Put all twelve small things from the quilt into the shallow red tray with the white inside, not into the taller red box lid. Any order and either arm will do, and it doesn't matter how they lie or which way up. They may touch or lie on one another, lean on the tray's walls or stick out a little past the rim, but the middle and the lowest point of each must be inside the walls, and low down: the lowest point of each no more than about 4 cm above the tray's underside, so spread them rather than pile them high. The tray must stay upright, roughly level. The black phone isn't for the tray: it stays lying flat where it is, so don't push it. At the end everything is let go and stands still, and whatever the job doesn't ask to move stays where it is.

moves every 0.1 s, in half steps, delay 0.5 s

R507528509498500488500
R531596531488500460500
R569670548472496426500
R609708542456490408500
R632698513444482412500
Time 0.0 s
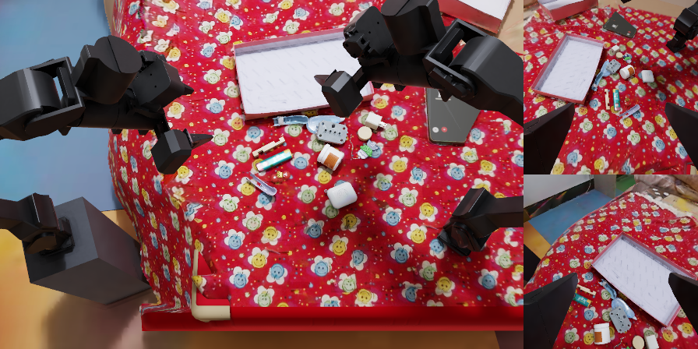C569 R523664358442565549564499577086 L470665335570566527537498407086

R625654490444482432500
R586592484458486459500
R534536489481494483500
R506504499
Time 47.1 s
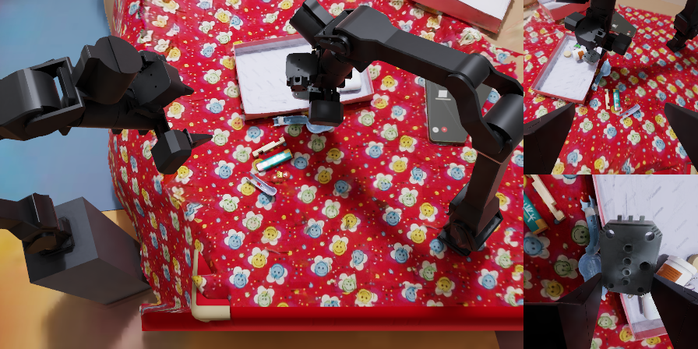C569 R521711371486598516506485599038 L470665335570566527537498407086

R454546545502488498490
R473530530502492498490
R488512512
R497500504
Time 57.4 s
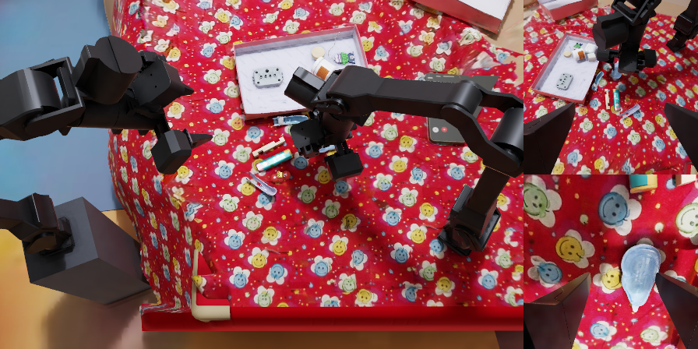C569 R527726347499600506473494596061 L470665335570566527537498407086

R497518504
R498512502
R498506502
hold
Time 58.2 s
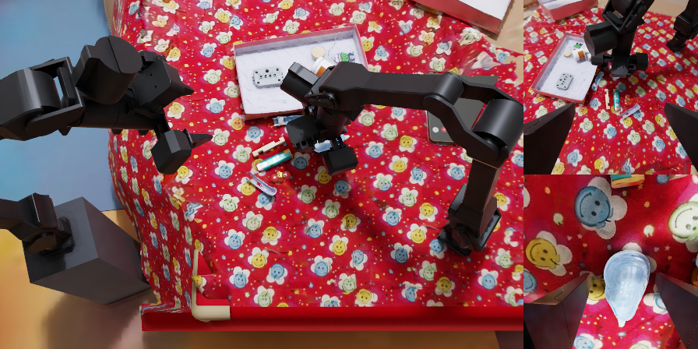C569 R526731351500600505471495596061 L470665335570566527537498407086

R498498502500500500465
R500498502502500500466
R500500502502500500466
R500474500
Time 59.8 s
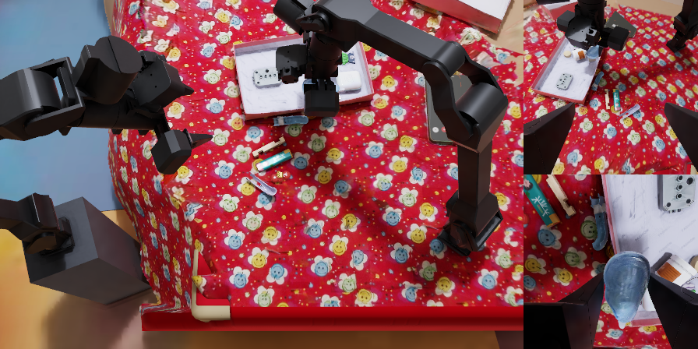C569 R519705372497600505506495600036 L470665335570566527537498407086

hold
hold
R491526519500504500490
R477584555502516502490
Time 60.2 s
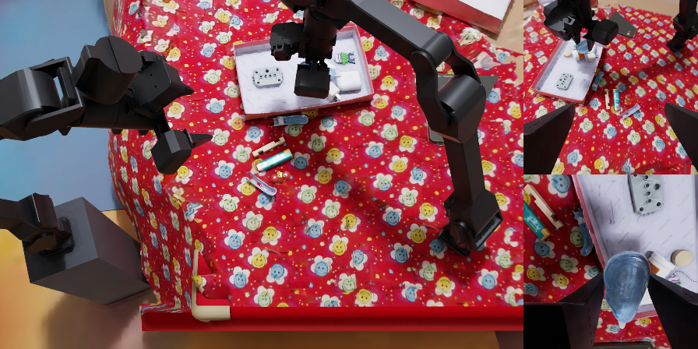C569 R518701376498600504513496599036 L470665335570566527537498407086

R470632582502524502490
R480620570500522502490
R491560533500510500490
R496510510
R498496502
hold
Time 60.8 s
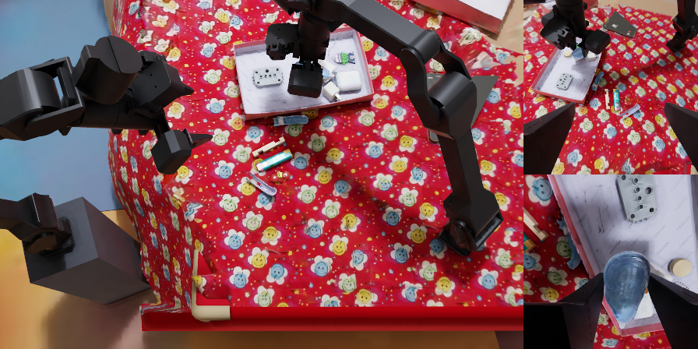C569 R515712383497600505519496598036 L470665335570566527537498407086

hold
hold
hold
hold
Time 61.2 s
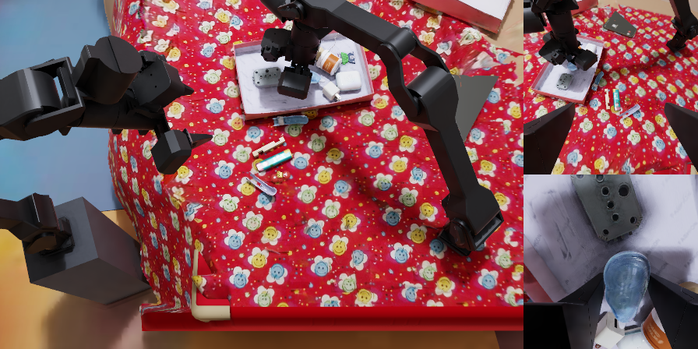C569 R513724389498600504526496596036 L470665335570566527537498407086

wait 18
R500508500
R500518500
R498520498
R500512500
R500504500500500500517
R500502500500500500517
R500498500500500500516
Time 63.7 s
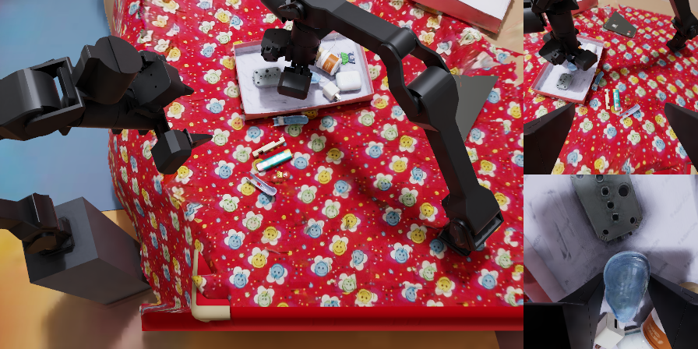C569 R513724389498600505526496596036 L470665335570566527537498407086

R500496498
R500474500
R500458498
R491448468500484498500
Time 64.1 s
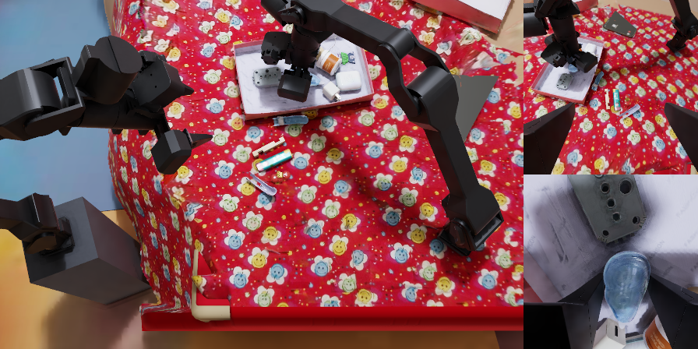C569 R513726389498600505526496596043 L470665335570566527537498407086

R483450441503468494500
R478448423503458496479
R478448423502458498479
R489470456500476498490
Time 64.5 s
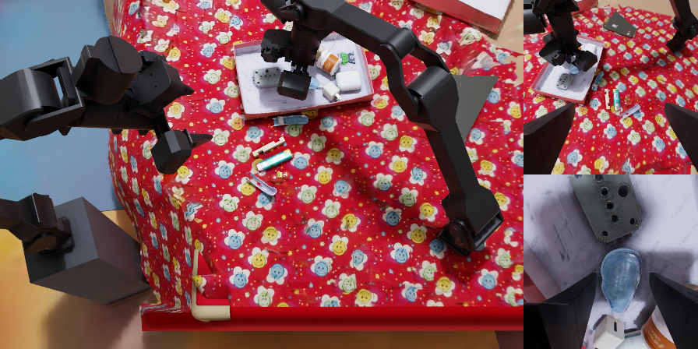C569 R513723389497600505526496596050 L470665335570566527537498407086

R498490488500492498510
hold
hold
hold
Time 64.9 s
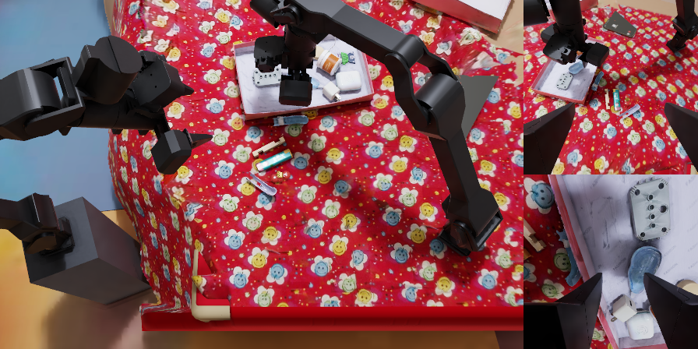C569 R510714380498600506509494599039 L470665335570566527537498407086

hold
hold
hold
R490506486500494500500
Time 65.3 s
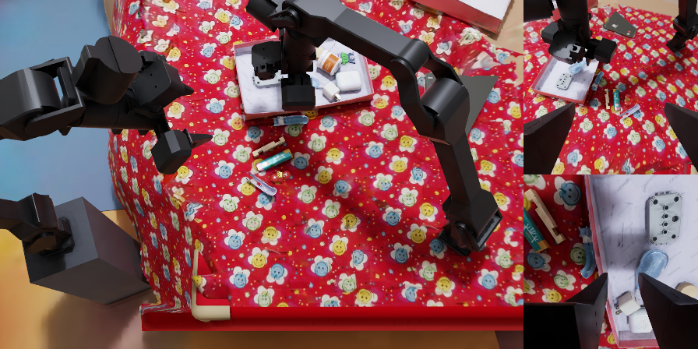C569 R509709374498600506498494600029 L470665335570566527537498407086

R472522449500480500500
R455538405500462498500
R450550372503450496500
R461554368503448496500
R477548381502454498500
R490530423500470500500
R499512467500488500500
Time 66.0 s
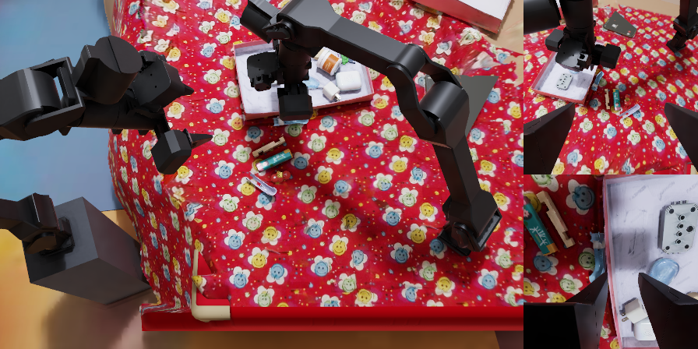C569 R506712368498600506489494599029 L470665335570566527537498407086

R499500494
hold
hold
hold
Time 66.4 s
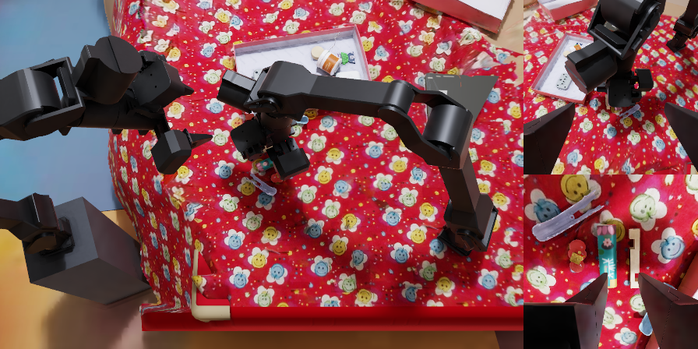C569 R499721345498600506459494591029 L470665335570566527537498407086

R500506502
R500518500
R500522500
R500522500500502500500
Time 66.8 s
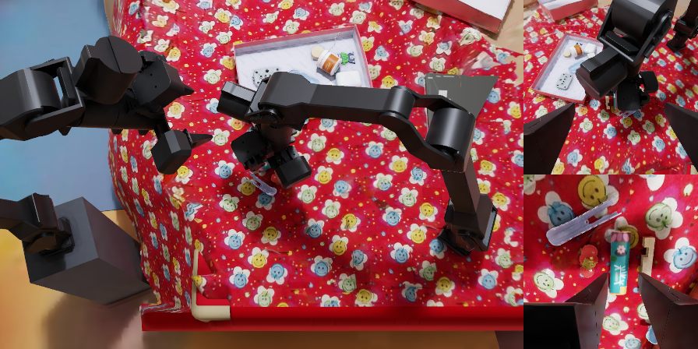C569 R499723341498600506454494589029 L470665335570566527537498407086

R500522498
R500522498
R500520500
R500520502
R500516500
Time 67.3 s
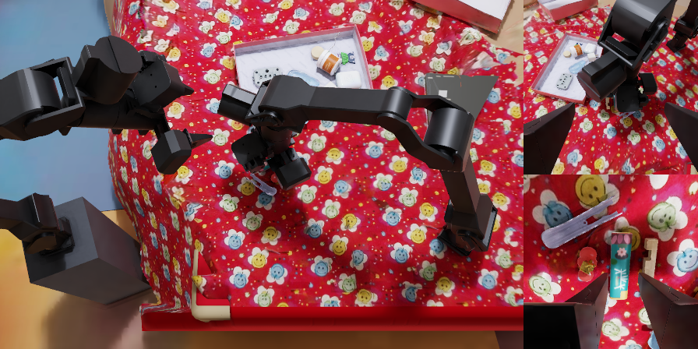C569 R499725341498600506454493589029 L470665335570566527537498407086

R500510500
R500506500
R500504500
R500502500500502500472
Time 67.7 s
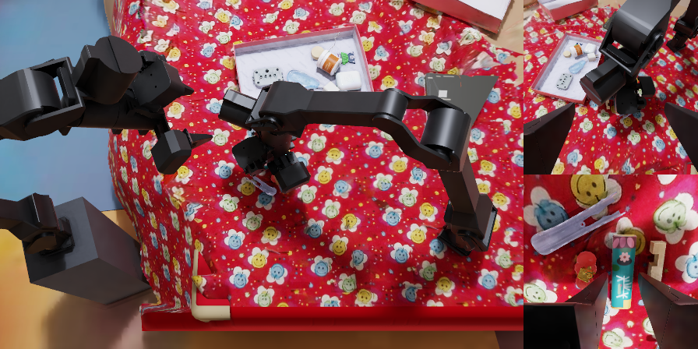C569 R499729341497600506455493589029 L470665335570566527537498407086

R500500500500502500472
R502502500500502498483
R500502500500500500484
R500500500500500500484
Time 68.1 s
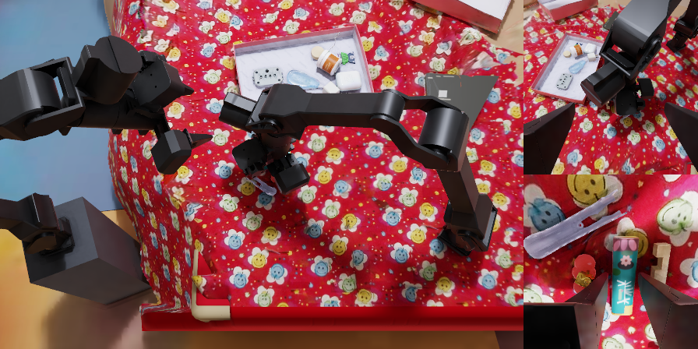C569 R499731341497600506455493589029 L470665335570566527537498407086

R500502500500500500484
R500476500
R502454500
R494432539507488509490
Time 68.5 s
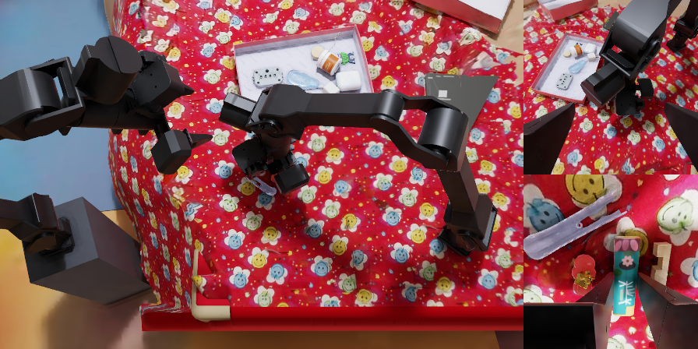C569 R499731341498600507456493590018 L470665335570566527537498407086

R489426577511474518490
R487422601508476513490
R490424600506484503490
R489422593507494507490
R491424594510496512490
R491454557507498509490
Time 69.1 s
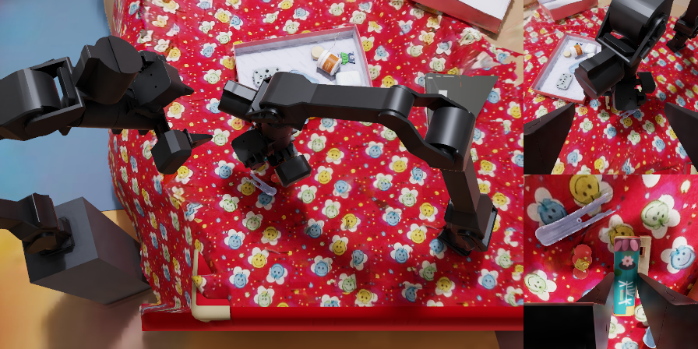C569 R499724343497600507454492589018 L470665335570566527537498407086

R497484518
R499502496
hold
hold
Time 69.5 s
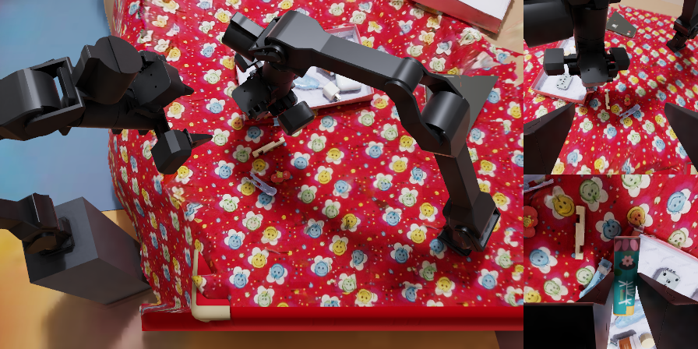C569 R496708366487598513444482581018 L470665335570566527537498407086

hold
hold
hold
hold
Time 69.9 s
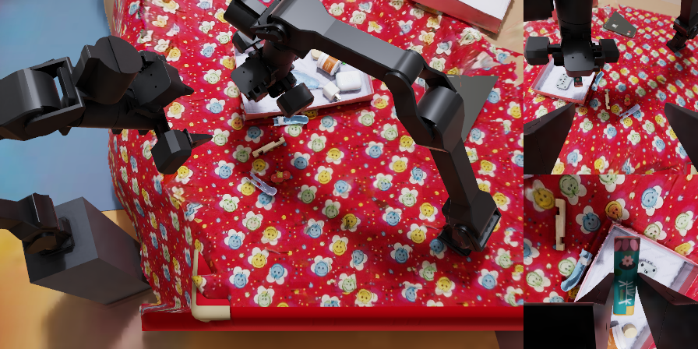C569 R496704370485598514444480580018 L470665335570566527537498407086

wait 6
R493544517498500498490
R489628545493500491490
R496660550492502489490
R501596529495500493490
R501524506
hold
hold
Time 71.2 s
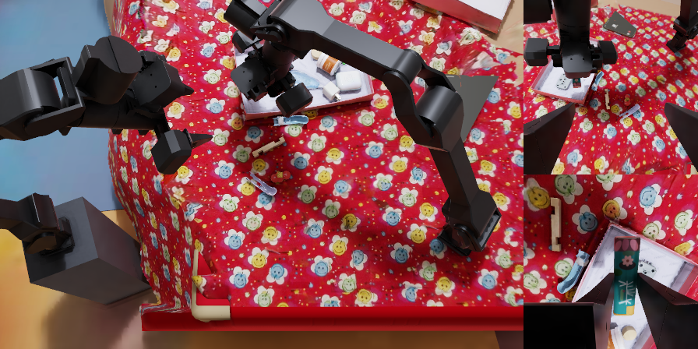C569 R495709373485598514444480581018 L470665335570566527537498407086

hold
R502504500
hold
hold
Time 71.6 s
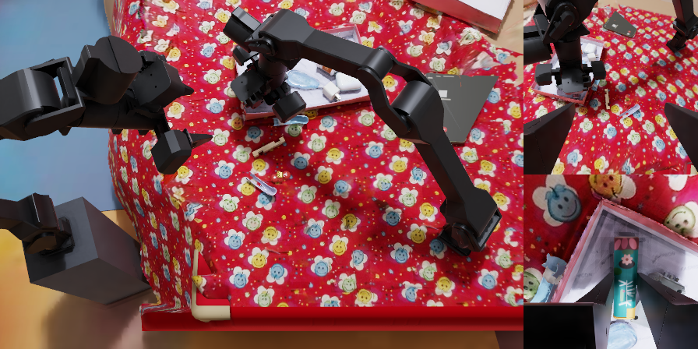C569 R495726378489599511444485581018 L470665335570566527537498407086

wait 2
R500500500500500498514
R502500500500500498513
R500494500500500500513
R500490500
R500472502
R502456500
R501446470498516498500
R504442438497532495500
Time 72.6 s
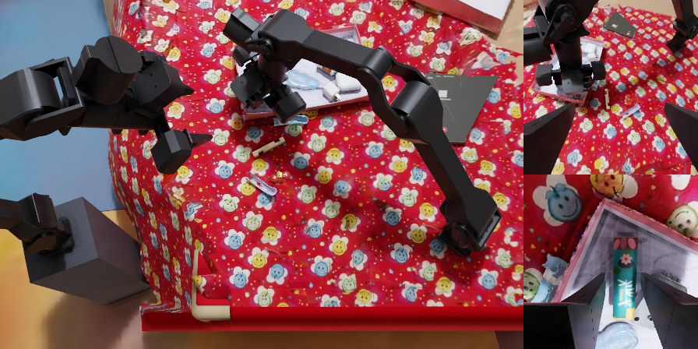C569 R495726378490599510443486581031 L470665335570566527537498407086

R505444420495524495500
R505442422497508495500
R505466456
R502486486
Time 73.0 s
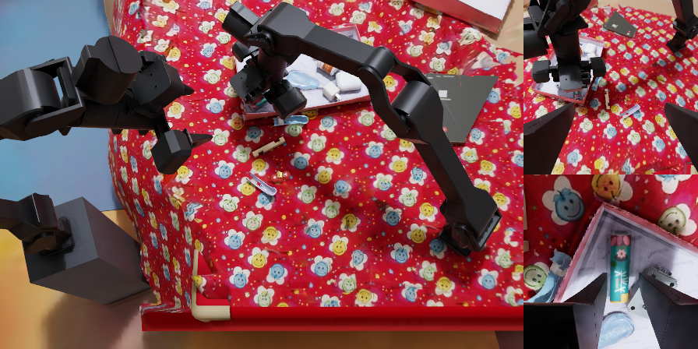C569 R495721377490599510444486582030 L470665335570566527537498407086

hold
hold
hold
hold
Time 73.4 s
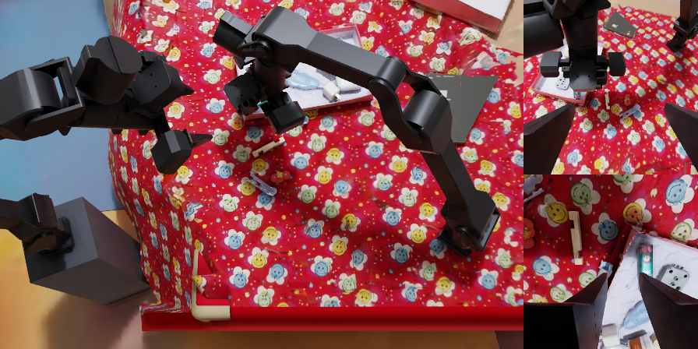C569 R495710363495600508454490588030 L470665335570566527537498407086

hold
R499510494
R496532475498500500500
R496556451496500497500
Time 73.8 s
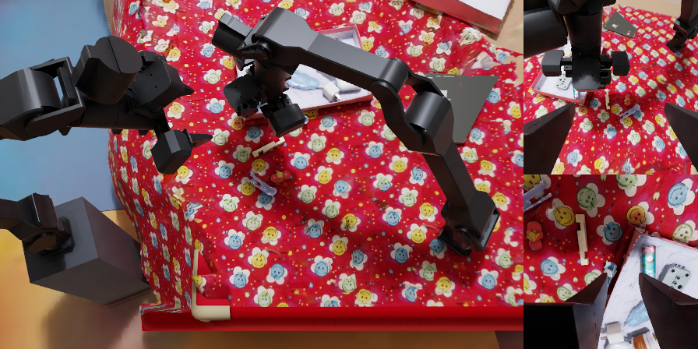C569 R496709362495600508455490589030 L470665335570566527537498407086

R498570437
R503566442498500498500
R507546459
R505516485
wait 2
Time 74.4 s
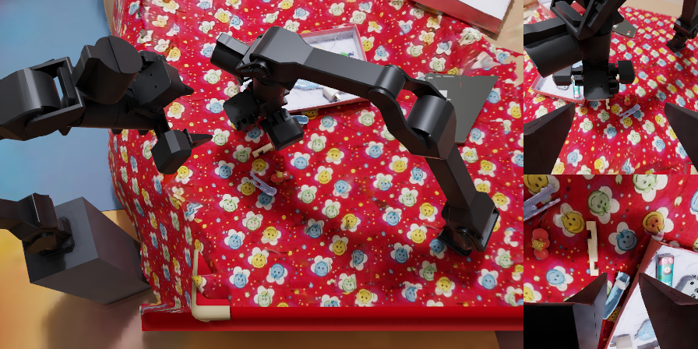C569 R495717356496600507454492589030 L470665335570566527537498407086

hold
hold
R500506500500500498500
R500516498
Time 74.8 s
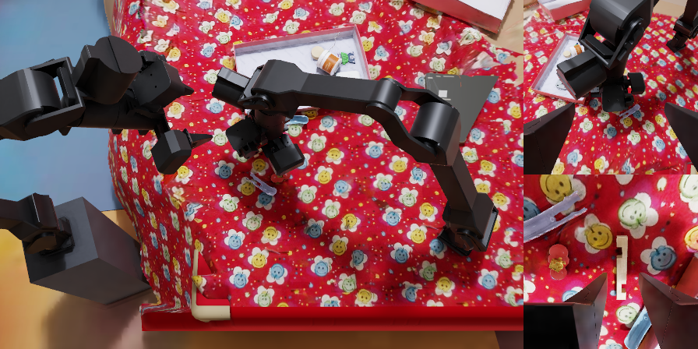C569 R496725349497600507454493589030 L470665335570566527537498407086

R500518500500498500500
R498520500
R500520500
R500520500
R500516498
R500510500
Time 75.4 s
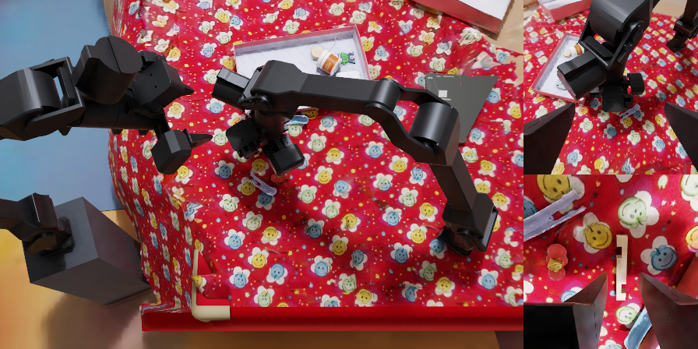C569 R496726349498600507454493589030 L470665335570566527537498407086

R500506500498498500471
R500502500500498500471
R500502500500500500485
R500502500500500500494
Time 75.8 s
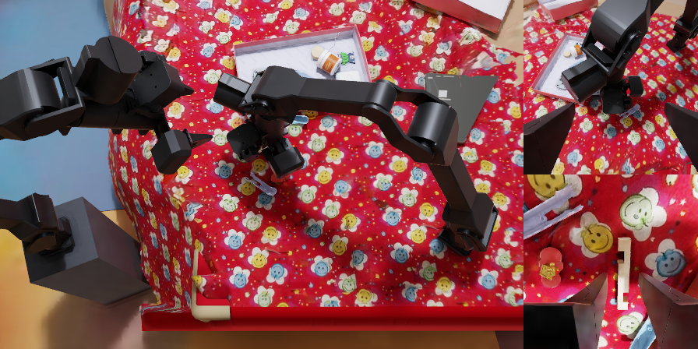C569 R496730349498600507454493588030 L470665335570566527537498407086

R500502500500500500494
R500500500500500500494
R502476498
R500452500
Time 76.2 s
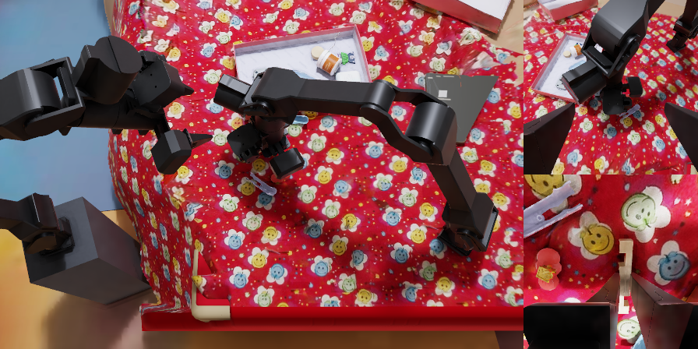C569 R496731349498600507453493588007 L470665335570566527537498407086

R507422530508500515494
R518406554516498529494
R527410581517516521494
R530422588513532508494
R522454554506524503494
R511486518502508500494
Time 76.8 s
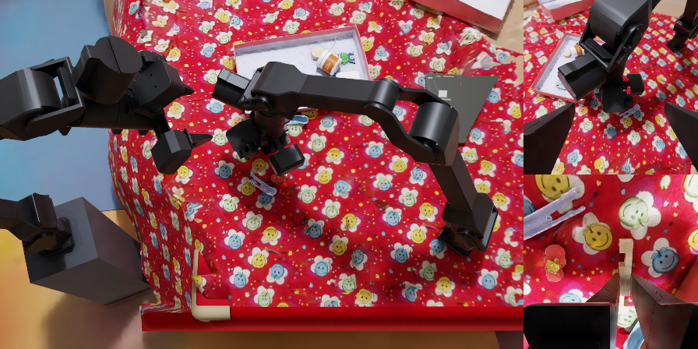C569 R497725349496600507453492588007 L470665335570566527537498407086

hold
hold
hold
hold
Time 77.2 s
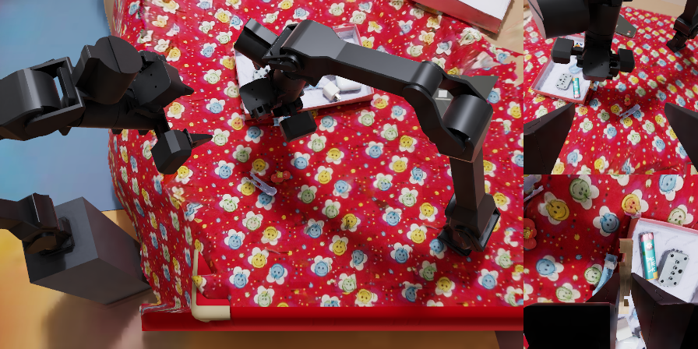C569 R501708364487597518466478591007 L470665335570566527537498407086

hold
hold
hold
hold
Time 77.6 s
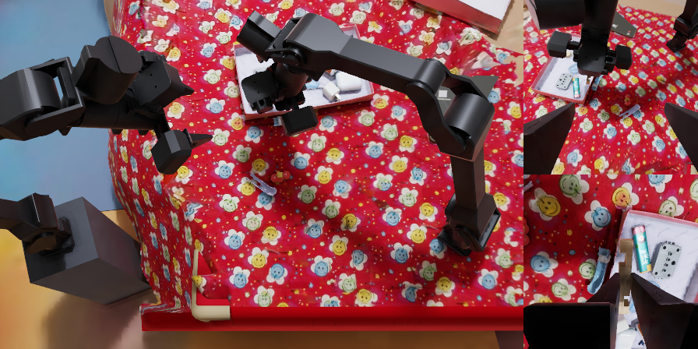C569 R502707365487597519467478592007 L470665335570566527537498407086

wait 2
R503502521498510502494
R514508577495534505494
R534520641492558511494
R559528674490572514494
R571532662490570513494
R555524608492548509494
R521510544497520504494
R501502506
R496500497
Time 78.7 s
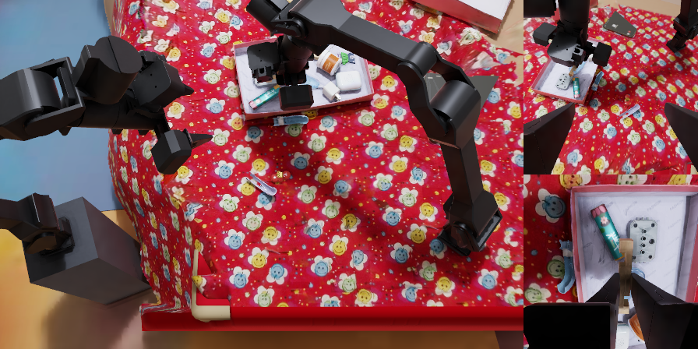C569 R506710384487597519494480598007 L470665335570566527537498407086

hold
hold
hold
hold
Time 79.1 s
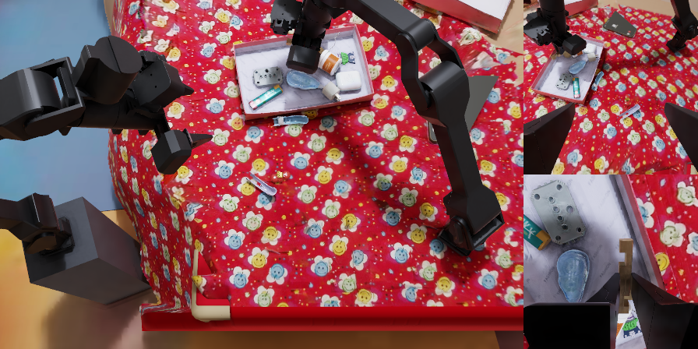C569 R515714402488598518523485596007 L470665335570566527537498407086

hold
hold
hold
R500508500
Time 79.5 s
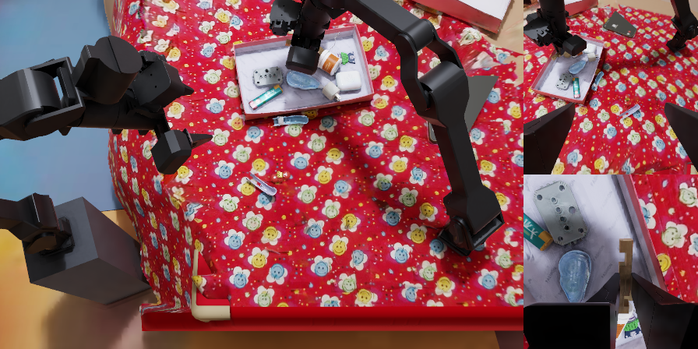C569 R515715402488598518523485596007 L470665335570566527537498407086

R498518500
R500522500
R502522500
R500524500498500498494
R502524500
R500522500
R500524500
R502518502
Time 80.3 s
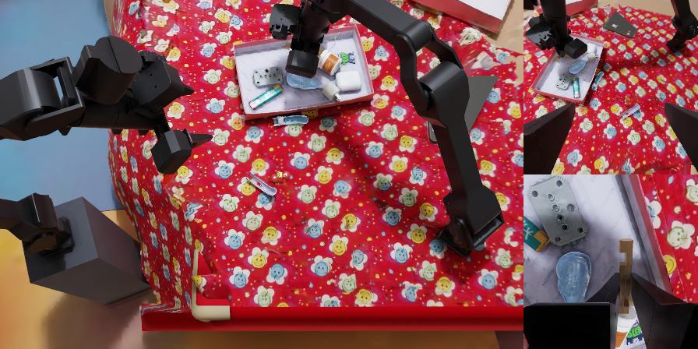C569 R515718402488598518522485596007 L470665335570566527537498407086

R500514500
R502508498498500500514
R500506498498500500513
R502504498498500500512
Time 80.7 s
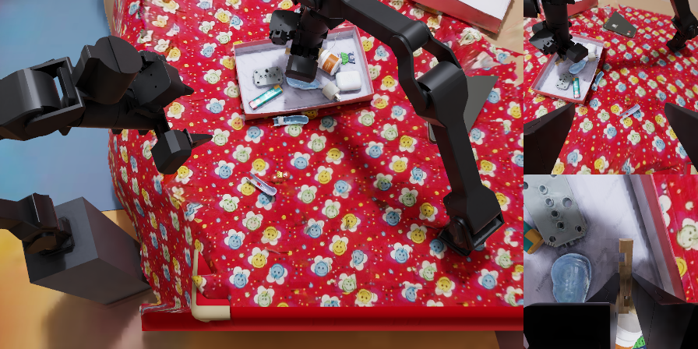C569 R515722402488598518522485596007 L470665335570566527537498407086

R500496498
R502476498
R500458498
R497436479505484495517
